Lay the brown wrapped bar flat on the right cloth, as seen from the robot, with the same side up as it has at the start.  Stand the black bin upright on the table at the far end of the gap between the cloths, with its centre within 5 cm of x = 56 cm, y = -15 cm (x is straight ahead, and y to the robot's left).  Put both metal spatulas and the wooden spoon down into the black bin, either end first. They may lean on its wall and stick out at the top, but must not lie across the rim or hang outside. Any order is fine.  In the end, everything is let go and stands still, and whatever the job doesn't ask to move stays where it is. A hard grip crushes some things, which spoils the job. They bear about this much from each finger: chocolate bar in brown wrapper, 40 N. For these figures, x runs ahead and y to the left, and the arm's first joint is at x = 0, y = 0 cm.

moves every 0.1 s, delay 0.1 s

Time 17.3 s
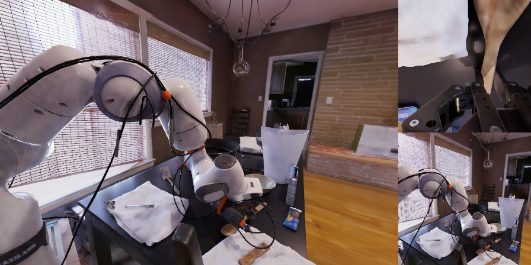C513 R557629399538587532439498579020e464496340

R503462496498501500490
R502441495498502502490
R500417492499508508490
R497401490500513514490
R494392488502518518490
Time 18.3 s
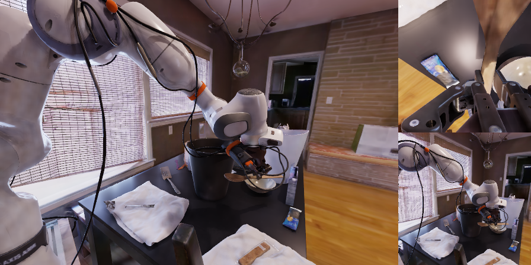C513 R561573395523593529470478593020e442471340

R494403498512526518490
R492403503512527518490
R485407517511531519490
R479411529509534520490
R469428548505536522490
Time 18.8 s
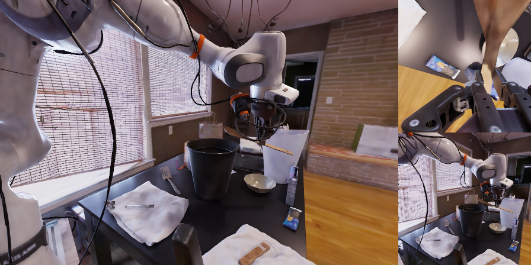C513 R560537396515593535511464592020e435466339

R462444561501536523490
R456467571496533524490
R453484575492531524490
R455497578491528525490
R457504580491526526490
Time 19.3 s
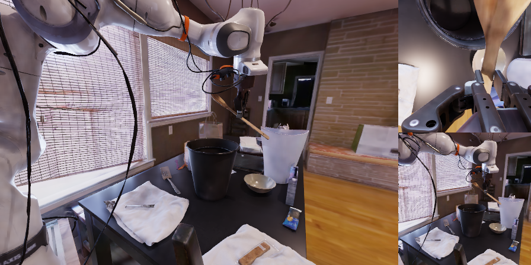C513 R541522422500595530556475579020e434467347

R461510578494525524490
R465513577497524521490
R471516567501521516490
R472515558504519512490
R479510542506514509490
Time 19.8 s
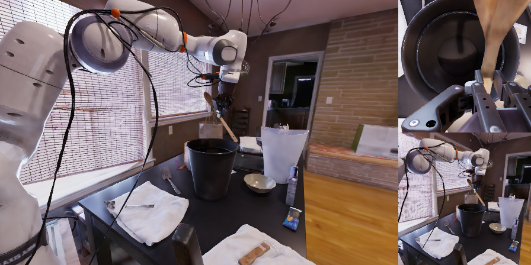C513 R526528449485595528580495560020e440475358

R485505530506511506490
R489501517504507504490
R492499509503505503490
R493498505503503502490
R493498505503502502490
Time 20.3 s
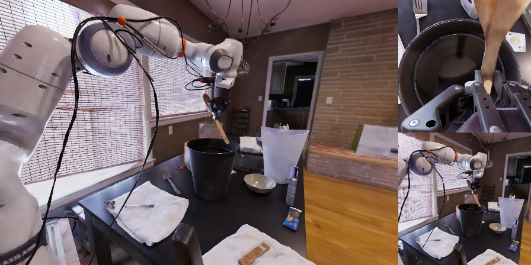C513 R524530456485594532585496553020e440477360

R493498504502501502490
R492498503
R493497503
R493497503
R493497503
R493497503
R493497503
R493498502
R494498501
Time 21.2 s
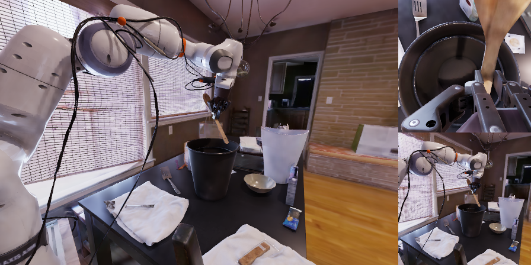C513 R524530457484593533585496553020e440476360

R495499500
R496499499
R496499499
R496499499
R497498499
R497498499
R498499499
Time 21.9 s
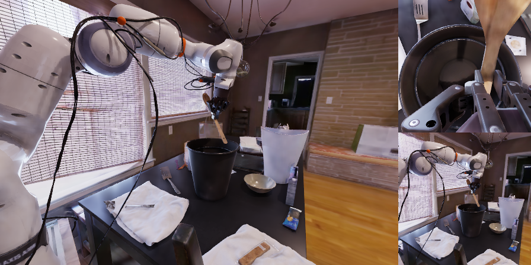C513 R523530457483593533585496553020e440476360

hold
hold
hold
hold
hold
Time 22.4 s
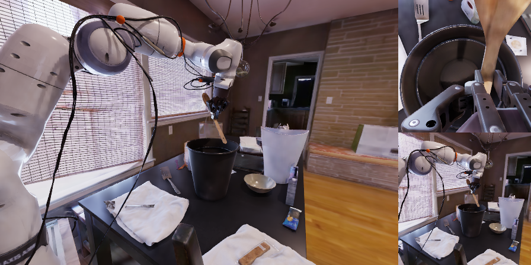C513 R523530457483593533585497552020e439476360

R500506499
R500513499
R500534498
R501551498
R500568496
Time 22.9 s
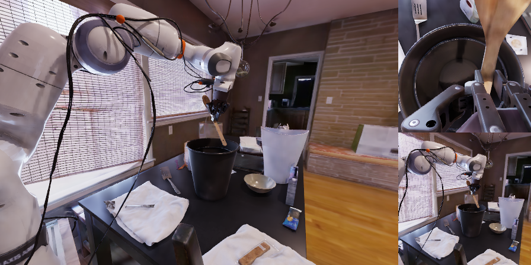C513 R523536457484593534586496551020e439475360

R500577495
R500579495
R501579495
R502574497
R503570498500497499490
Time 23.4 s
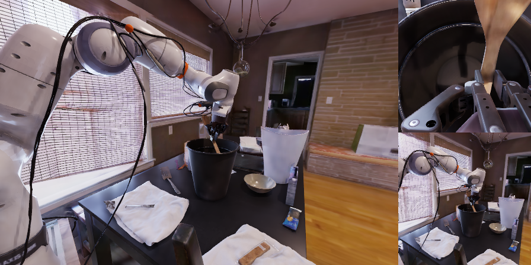C513 R522565456484593533586497550020e440477361

R504564499500497499490
R504560501500497499490
R504554503501497499490
R505550504501497499490
R505544505501497499490
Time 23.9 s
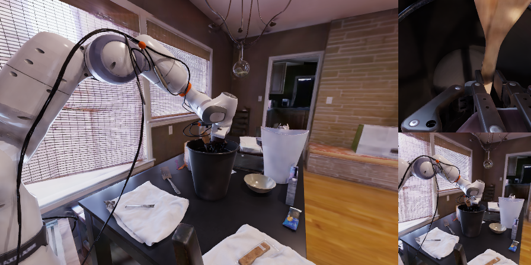C513 R522586454484593532587498550020e444482363

R504539506501497499490
R504531506501497499490
R504524506501496498490
R504515506501496498526
R504508506501496499525
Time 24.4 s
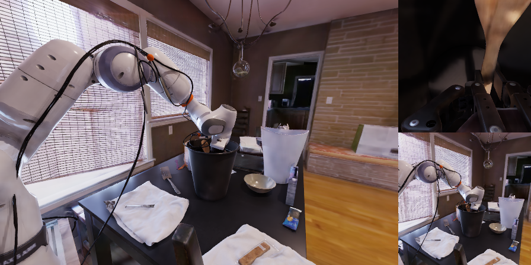C513 R522597455484593532587497550020e447486365

R504505505501497499525
R504504505501497499517
R504504505501497499508
R503504505501497499500
R503504505501496499500
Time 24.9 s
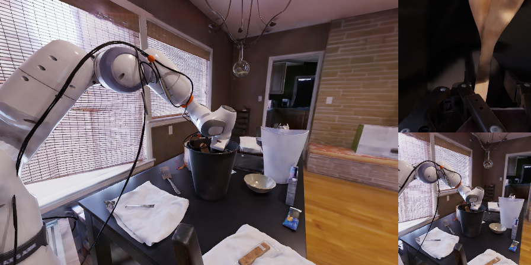C513 R522597455484593533587497550046e447486365

R503504504501497499500
R503504504
R504504504
R503504504
R503504504
R503497504
R503490504
R501469501499498498500
R498449498497498496500
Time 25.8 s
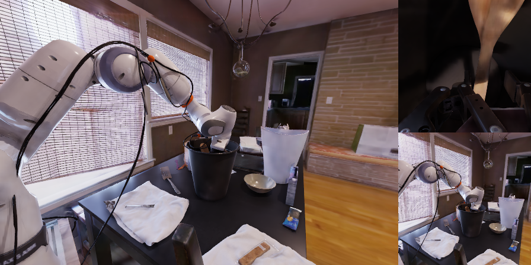C513 R522596455485593533586496551046e445484365

R488428489492498492505
R478417478487499488505
R468413468482499483507
R461414460480500481500
R456419453481500480508
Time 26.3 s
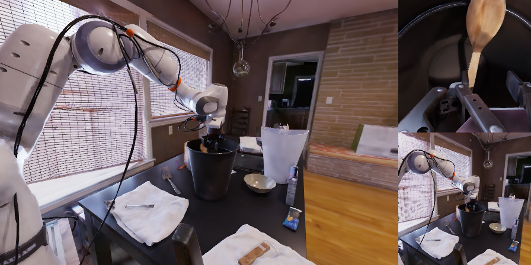C513 R518568454500597523584487553055e432472359

R454424448482500479500
R450447441488500481506
R445468437494499482500
R450496441501499488500
R457516448506498491500
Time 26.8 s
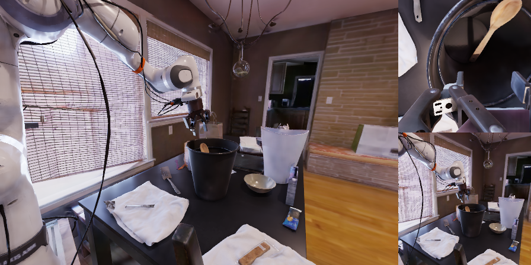C513 R501547439522597512579475556062e410457345

R469521459506499495500
R479520470505499497500
R489510482503499498500
R495503491
R499498497
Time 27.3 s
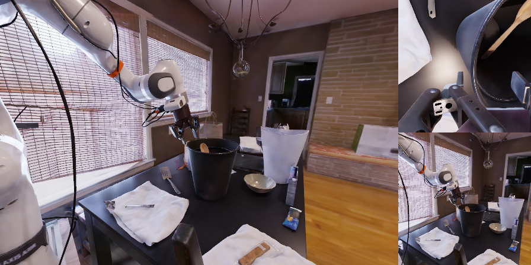C513 R492554429526595518578468554062e400454334

R501496499
R501496500
R502497500
R502497500
R502497500
R502497500
R502497500
R501497501
R501498501
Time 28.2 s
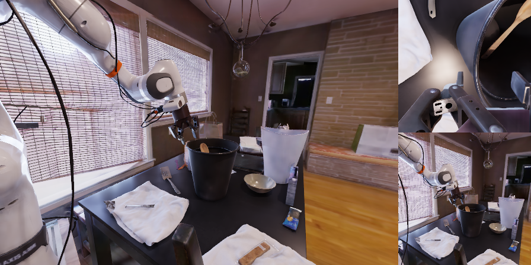C513 R492554428526595519578467554062e399454333

R501498501
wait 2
R503507502
R504515504
R507527506
R510539508
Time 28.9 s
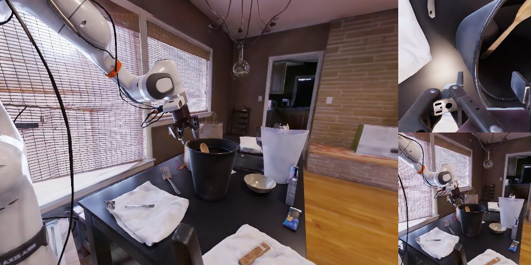C513 R492555429527594520577467554062e400454334

R512544509
R514545509
R513536508
R512527507
R510515505
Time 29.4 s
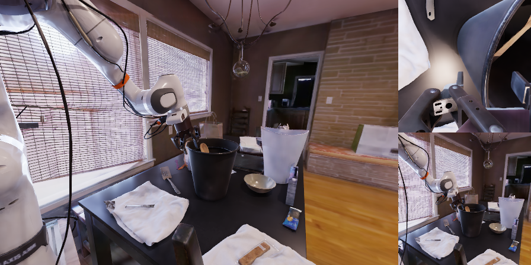C513 R494568431525595520577468554062e405455340

R508507504
R508503503498500499460
R508502503498500498460
R508502502498500498460
R508502502499500499460
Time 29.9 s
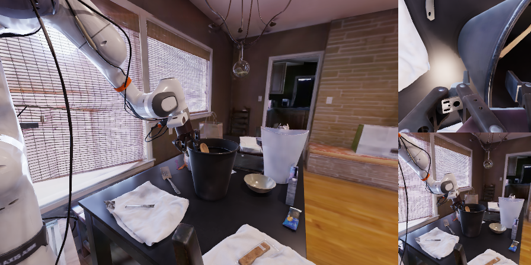C513 R495570431526595520577468555039e407456341

R507502503499501499460
R507502503499501499470
R507502503499501499480
R507502503499501499488
R507502503499501499489
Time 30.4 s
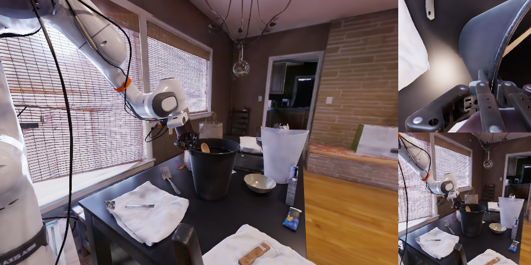C513 R495570431526595520577468555011e407456341

R507502503499501499489
R507501503
R505501502
R503501501
hold
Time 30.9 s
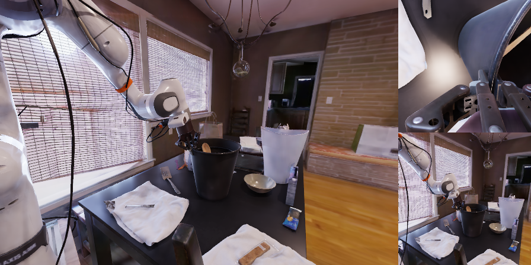C513 R496570432527594519577467555011e408456342

R501494500
R501486500
R500472496
R500458492
R497457476
R494460460
R490471444
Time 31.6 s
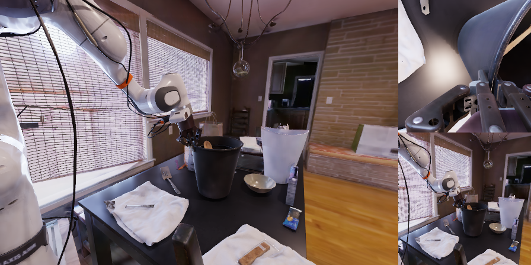C513 R499563428527595517578468554011e405455339

R486481435
R482489430501498501490
R480491431502497501490
R479491433503497501490
R479490435503497501490
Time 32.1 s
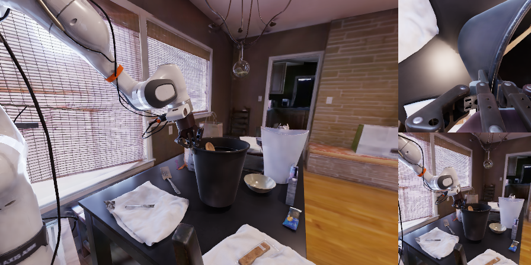C513 R499561405527595515578469554011e396454327

R480493441504497500490
R480497446504497500490
R481505460504497500490
R483511472504497500490
R487515486504497499490
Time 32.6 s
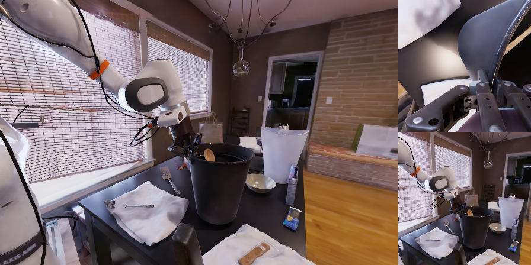C513 R496564386526595515579470554011e389454318

R490516494504497499490
R493514499503497498490
R495512501503498498490
R497507501503498499490
R497505500502498499490
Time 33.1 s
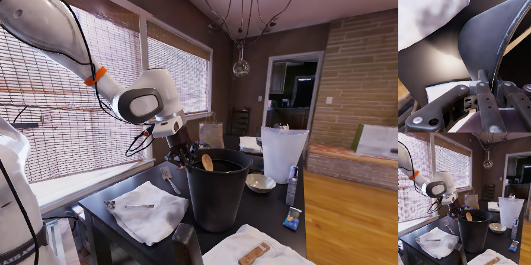C513 R495569384527595517578468554011e389454318

R496503500
R496503499
R495503499
R495503499
R495503499
R495502499
R495502499
R495502499
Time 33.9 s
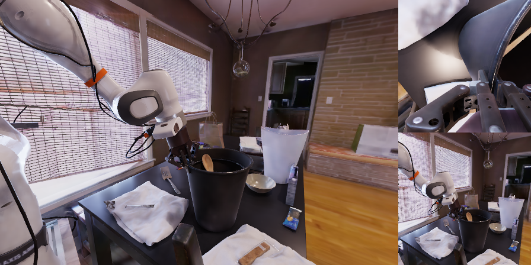C513 R495569384527595517578468554011e389454318

R495502500
R495502500
R495502500
R495501500
R495501500
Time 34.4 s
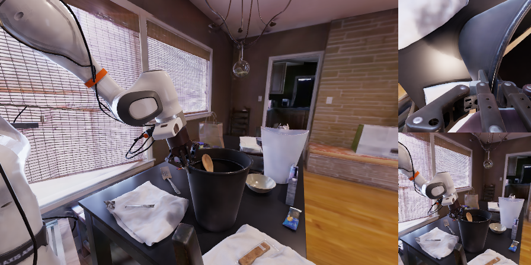C513 R495570384527594518577467555011e389454318

R495501500
R495501500
R495501500
R495501500
R495500500
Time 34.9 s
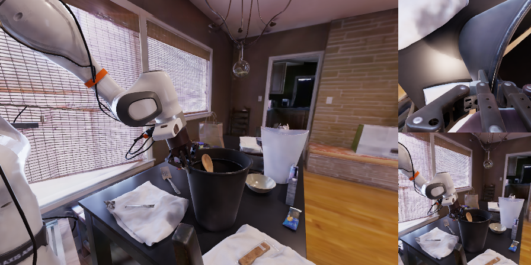C513 R495570384527594518577467555011e389454318

R496500500
R497500500
R497500500
R498500500
R498500500
R498500500500500501540
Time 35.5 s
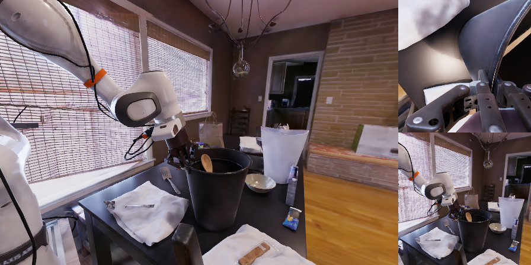C513 R494570384527594519577467555011e388454318

R498500500500500501540
R498500500500500501540
R498499501500500501534
R499498501500501501525
R500498501500501500516
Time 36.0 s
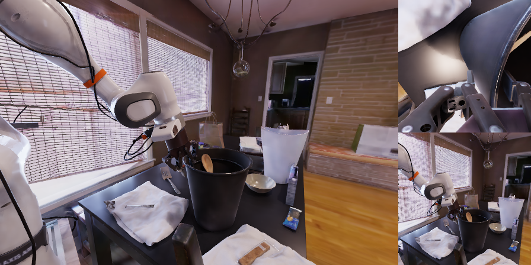C513 R494570384527594519577467555048e388454318

R500498501500500500507
R500498501
R500498501
R500498501
R500498501
R500498501
R500498501
hold
R498491500
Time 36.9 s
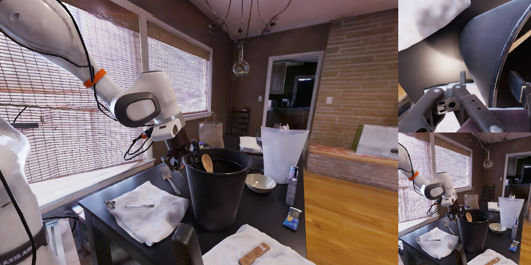C513 R494570384527594519576467555056e387454317

R496484498
R490463502
R484445506498501501500
R476450533496501501500
R470462557494502500500
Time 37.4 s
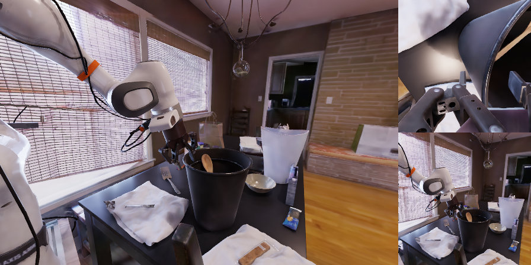C513 R490559387527595519576467557056e383455315

R467483577492503501500
R468499588491503501500
R473508591490503502500
R478512593489503502500
R481513594489504502500
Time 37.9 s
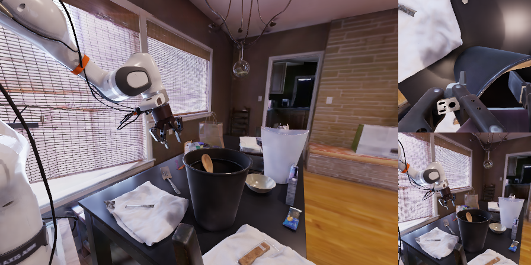C513 R474553416528595512575471559056e383455322

R482513596489504502500
R482520597488504502500
R482527597487504501500
R483544591486505501500
R484559586484506501500
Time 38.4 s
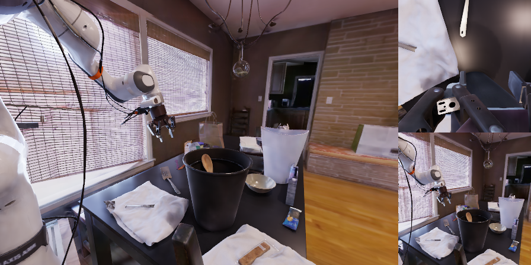C513 R461558447528596498576479562056e399457344

R488577573483506502500
R491589563482507501500
R496597548483507501500
R499599538483507500500
R502589528485507499500
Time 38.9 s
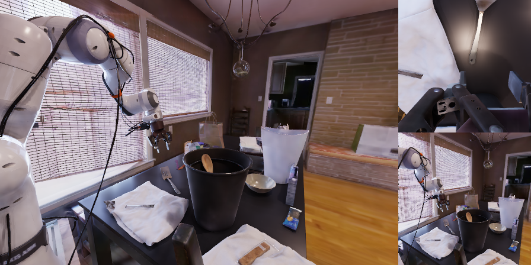C513 R452586465525594477579494562056e416471372

R505577523487506498500
R507556519490505497500
R508539516493504497500
R509522512496504496500
R510511509498503496500e496518515
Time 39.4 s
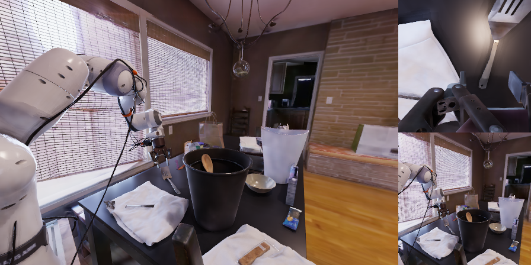C513 R451607470523591465581502559056e421486388

R511505506499502496500e496511511
R509504504499502497500
R506505503499502498500
R506505502
R506506502
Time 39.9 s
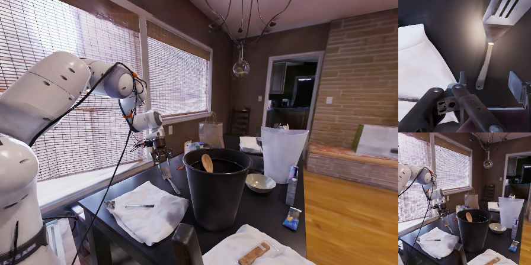C513 R452607471525591466581500559056e420488390

R505506502
R505506501
R505506501
R505506501
R505506501
R505506501
R504506502
R502506502
R500505502
R500503501
